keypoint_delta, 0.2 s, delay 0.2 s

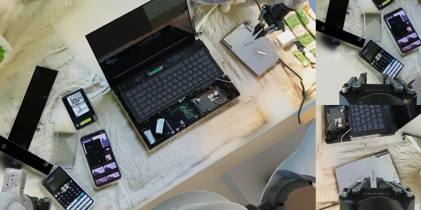R 316 1156 600, -31 94 -13, -40 0 92, 14. L -306 1086 77, 1 99 17, 99 0 -11, 31. Camera 1225, 0 95 30, 100 0 0

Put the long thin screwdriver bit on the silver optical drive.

R521452486499500501499500501 L500500500504500499496500500
